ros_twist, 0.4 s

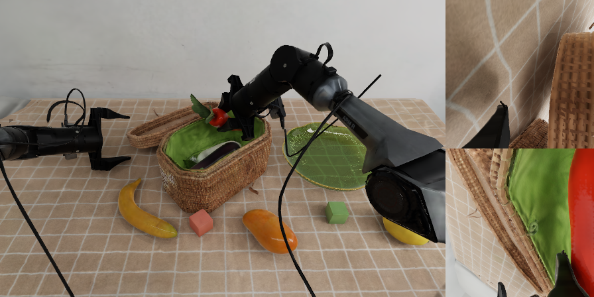R 522 22 137, 33 54 -77, -84 -21 -51, 34. L 550 272 63, 63 -61 -47, 57 -4 82, 97. Camera 15 27 516, 74 -1 -67, 0 -100 1

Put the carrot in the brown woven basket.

right_twist: {linear: {x: -0.001, y: 0.000, z: -0.017}, angular: {x: -0.01, y: 0.02, z: 0.00}}
right_gripper: {position: 0.048}
left_twist: {linear: {x: 0.000, y: 0.000, z: 0.000}, angular: {x: 0.00, y: 0.00, z: 0.00}}
left_gripper: {position: 0.097}
